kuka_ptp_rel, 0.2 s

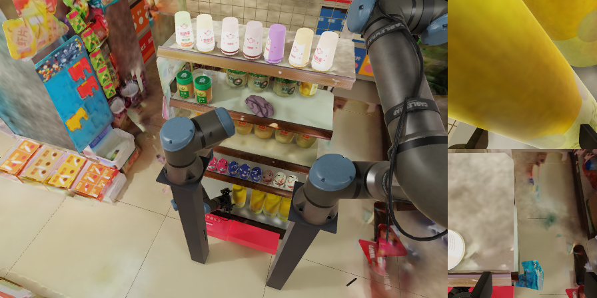R joints -73 -54 -111 -79 82 14, 372 -313 1273, 48 -2 -88, 1 -100 3, 88. L joints -41 -242 -25 -164 -35 295, 369 140 75, 72 -43 -55, -70 -40 -59, 88. Camera -538 -90 1732, 60 20 -77, 31 -95 0

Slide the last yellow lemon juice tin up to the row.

L: PTP_REL {A1 -3.49, A2 0.12, A3 -0.01, A4 2.77, A5 0.01, A6 -4.05}
